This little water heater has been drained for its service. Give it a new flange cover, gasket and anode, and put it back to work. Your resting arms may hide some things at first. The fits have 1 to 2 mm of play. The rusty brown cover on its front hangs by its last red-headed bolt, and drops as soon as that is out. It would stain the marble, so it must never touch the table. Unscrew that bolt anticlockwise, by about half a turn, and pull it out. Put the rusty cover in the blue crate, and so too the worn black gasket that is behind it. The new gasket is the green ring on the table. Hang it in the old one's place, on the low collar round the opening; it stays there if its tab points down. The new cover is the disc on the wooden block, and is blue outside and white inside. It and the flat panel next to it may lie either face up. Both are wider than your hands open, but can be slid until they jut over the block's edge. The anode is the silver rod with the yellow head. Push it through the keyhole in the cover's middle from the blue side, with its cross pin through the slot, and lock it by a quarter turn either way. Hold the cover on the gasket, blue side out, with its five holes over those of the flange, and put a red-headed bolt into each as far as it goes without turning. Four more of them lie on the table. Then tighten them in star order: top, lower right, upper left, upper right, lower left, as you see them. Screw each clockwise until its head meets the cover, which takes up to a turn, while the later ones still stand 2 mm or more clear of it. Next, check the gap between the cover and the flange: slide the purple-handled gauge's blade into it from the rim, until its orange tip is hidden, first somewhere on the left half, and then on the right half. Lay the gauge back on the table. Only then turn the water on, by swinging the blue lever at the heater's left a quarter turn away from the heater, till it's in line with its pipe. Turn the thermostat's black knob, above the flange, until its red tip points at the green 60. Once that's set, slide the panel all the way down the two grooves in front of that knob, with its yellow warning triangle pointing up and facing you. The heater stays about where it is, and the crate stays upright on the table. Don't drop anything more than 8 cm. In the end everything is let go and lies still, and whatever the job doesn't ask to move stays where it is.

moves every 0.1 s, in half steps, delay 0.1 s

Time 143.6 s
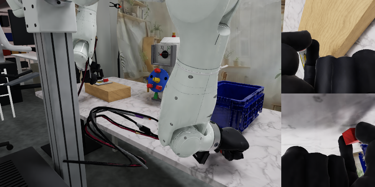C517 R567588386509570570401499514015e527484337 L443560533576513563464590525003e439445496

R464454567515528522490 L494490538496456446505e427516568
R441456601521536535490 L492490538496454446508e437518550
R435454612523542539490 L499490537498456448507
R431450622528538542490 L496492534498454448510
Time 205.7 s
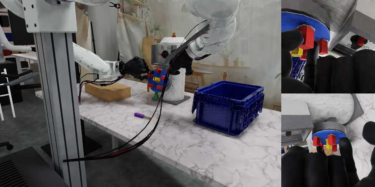C517 R548544467536582544576501435028e537478356 L512554506570564531571436471016e387505513

L500502503519510523490
L501502504537520545490
L501498507545526554490
L501498507548526554490
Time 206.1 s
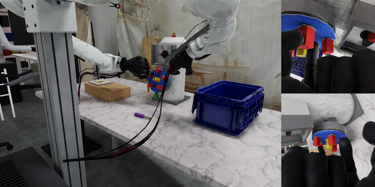C517 R548544467536582544576501435028e537478356 L512555506560572536578457455016e388498516

L503496506548524554490
L503496506546524553490
L503496506548526551490e566450507
L504496504548526551490e579452497
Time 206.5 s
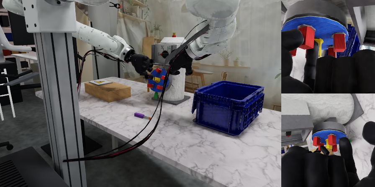C517 R548544467536582544576501435028e537478356 L512555506538577552575507434016e398485520

L506496503546526553490
L506496503546526553490
L506496503546526553490
L507496502548526554490
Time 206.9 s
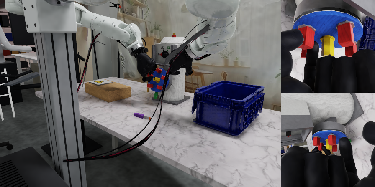C517 R548544467536582544576501435028e537478356 L512555506521568570551553432015e415475518

L507496502529516531490
L508498500511506509490
hold
hold
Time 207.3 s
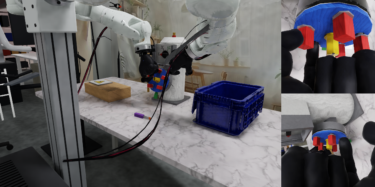C517 R548544467536582544576501435028e537478356 L512555506516560579533572439015e428469512

hold
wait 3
L504500502499500499519
L504500502499500499519
L504500502501500499514
